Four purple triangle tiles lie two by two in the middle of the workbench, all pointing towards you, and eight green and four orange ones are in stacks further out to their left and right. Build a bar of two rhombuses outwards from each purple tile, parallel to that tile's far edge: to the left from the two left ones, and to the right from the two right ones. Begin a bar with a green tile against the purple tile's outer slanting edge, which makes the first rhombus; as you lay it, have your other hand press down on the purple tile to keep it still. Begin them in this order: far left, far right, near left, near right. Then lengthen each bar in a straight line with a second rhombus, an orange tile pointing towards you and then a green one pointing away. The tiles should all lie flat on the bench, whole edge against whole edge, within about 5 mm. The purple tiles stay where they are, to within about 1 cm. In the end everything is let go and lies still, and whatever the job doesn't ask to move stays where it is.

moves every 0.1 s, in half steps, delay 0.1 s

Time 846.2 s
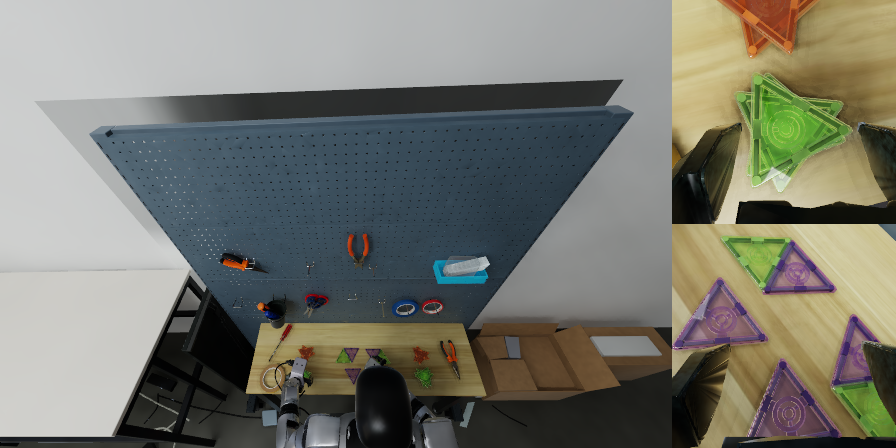C547 R523801325446564554559483579081e569750267 L457806319513587548597499476071e459742261

hold
hold
L500502500498502500482
L500500500500500500482
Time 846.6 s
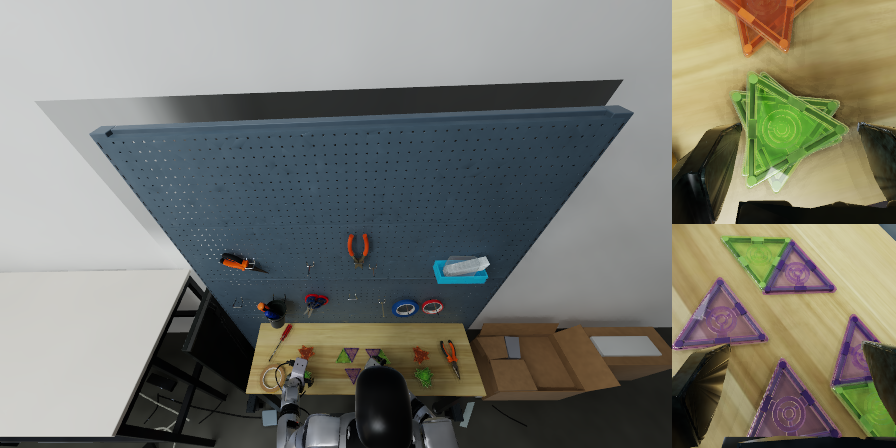C547 R523801325446564554559483579081e569750267 L457806319513587547597499476066e460742261

L500500500500500500490
L498500500500500502494
L500500498500500500494
L500500500500500500494
L500492502500500500504
L498486504
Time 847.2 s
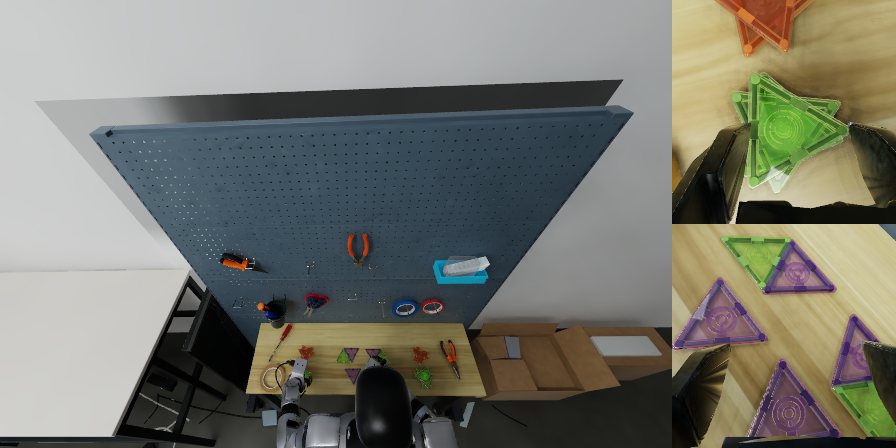C547 R523801325446564554559483579081e569750267 L457806319513587547597499475059e460742261

R490504507 L518480501500506498500
R481508511 L536476498500512498500
R479512513 L560476495500514498500
R479510513 L576480494500514496500
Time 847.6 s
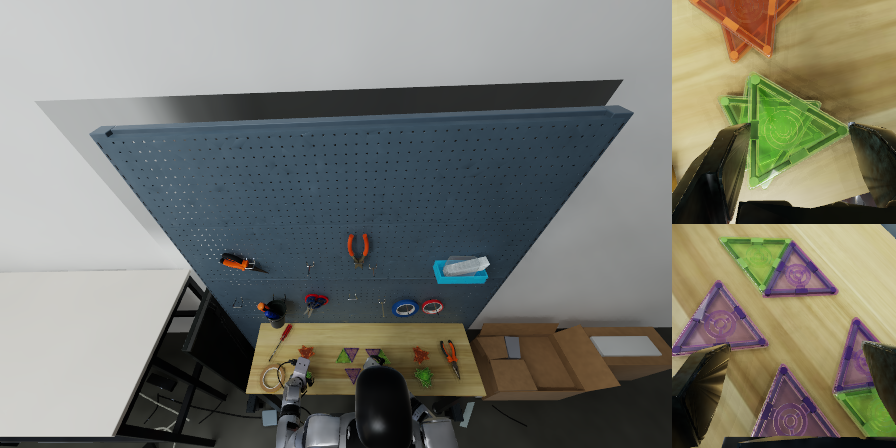C547 R522802326446564554559484579081e568751268 L461803318515588546596499471059e460742259

R483508513 L582482492500512496500
R483506511 L584490489500512496500
R484506509 L585494487500512496500
R484504509 L583498487500512498500
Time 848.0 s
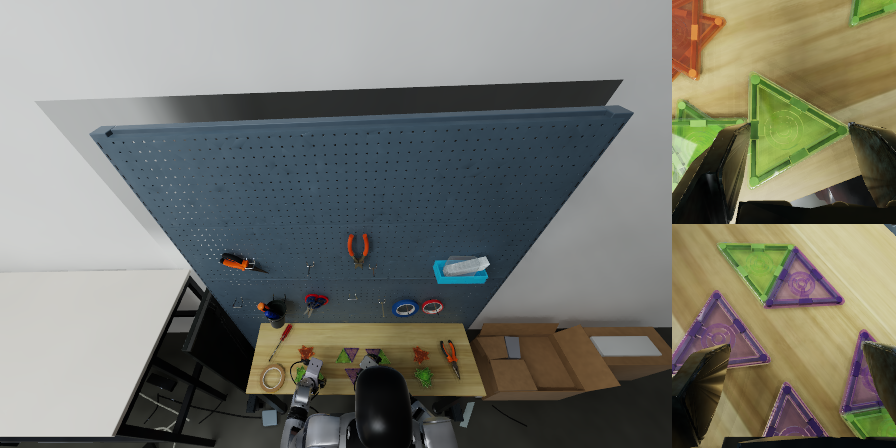C547 R519803328446564554559483579081e565751271 L475801316520587544593496464059e462743257

R488508507 L583504487500512498500
R492510504 L576508490500512498500
R496512502 L568510492500512498500
R496508502 L558506495500510500500
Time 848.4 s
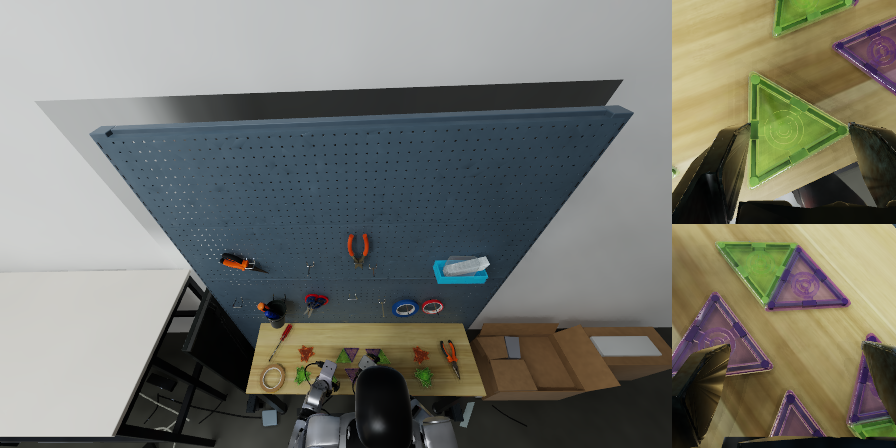C547 R518805329446565554559483579081e563751272 L488802314525587542591494459059e467745257

R496504500 L548510493500508500500
R496502500 L538512494500508498500
R496500500 L530512496500508498500
L526508499500506498500
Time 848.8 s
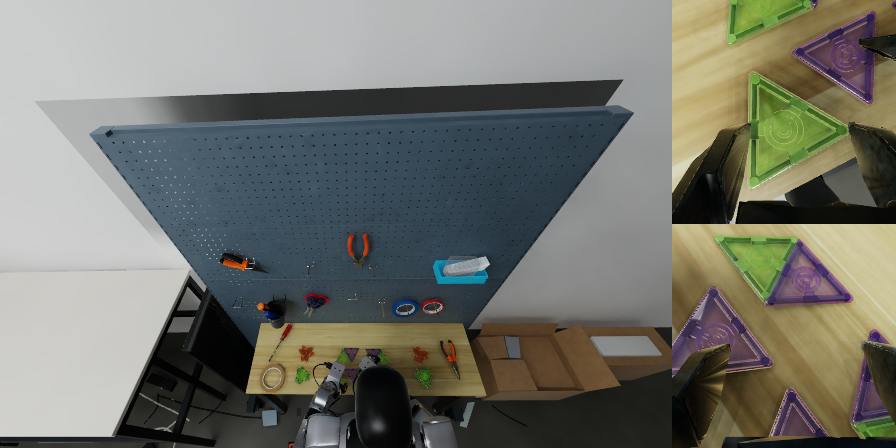C547 R518806329446564554559483579081e563750272 L495804313527588540589494455059e470747257

R496500498 L526506499
R498502498 L524506499502504498500
R498502496 L524506499502506498500
R498504496 L524506499502506498500
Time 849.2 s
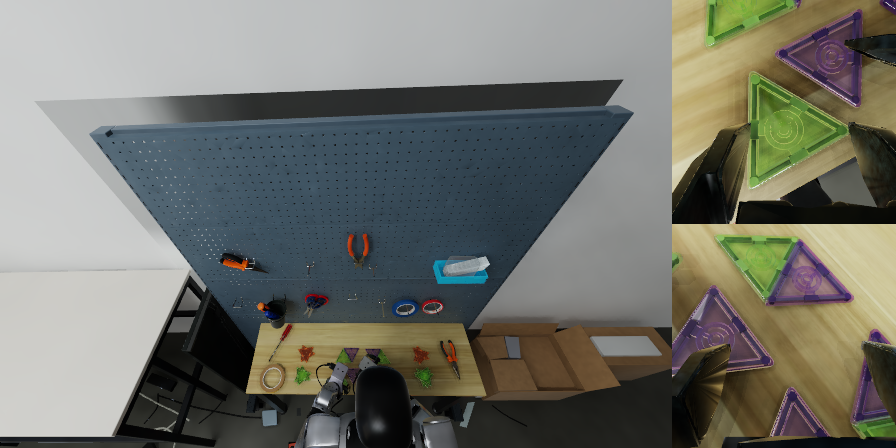C547 R518806328446564555559483579081e563751272 L498805312528588540588493454059e471747258

R498504496 L520504499
R498502498 L514502499
L510500501
R498502498 L510498501
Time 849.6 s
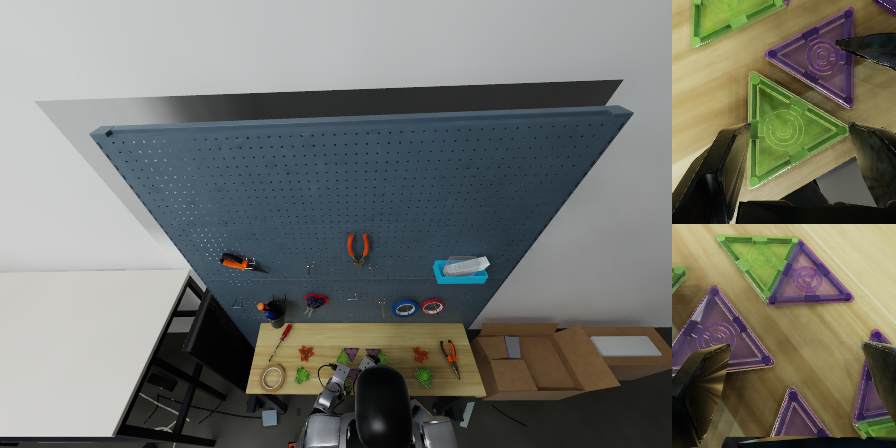C547 R518807328446564555559483579081e563751272 L500806312528587539588493452059e472748258

R498502498 L510498501
R500502498 L512498501
L508498502
L504500502
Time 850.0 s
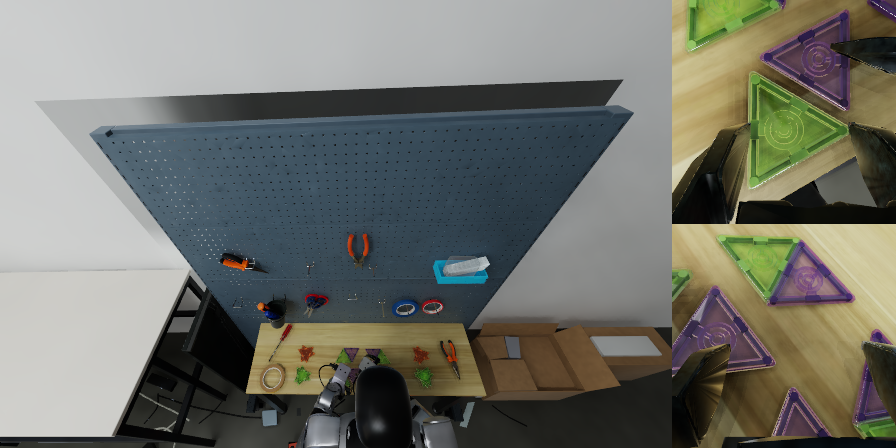C547 R518807328446564555559483579081e563751272 L501806312529587539587493452059e472748258

hold
hold
hold
hold
